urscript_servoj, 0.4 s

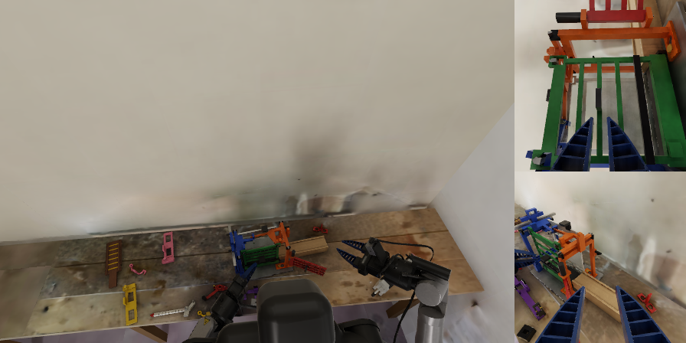R joints 8 -40 -53 -128 -109 81 -127, 328 -282 270, 67 67 -32, 71 -71 0, 34. L joints 17 33 -25 -127 -58 -6 107, 348 51 120, 78 -63 0, 0 -1 -100, 15. Camera -65 41 1203, 65 -4 -76, -9 -100 -3
servoj([0.1409, -0.7052, -0.9175, -2.2378, -1.8986, 1.4123, -2.2086]) # right
rq_move(169) # right
servoj([0.3034, 0.5721, -0.4443, -2.2224, -1.0115, -0.0992, 1.8732]) # left
rq_move(218) # left

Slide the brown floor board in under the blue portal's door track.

rq_move(168) # right
servoj([0.3608, 0.5716, -0.4032, -2.2482, -1.0040, -0.1342, 1.8788]) # left
rq_move(118) # left
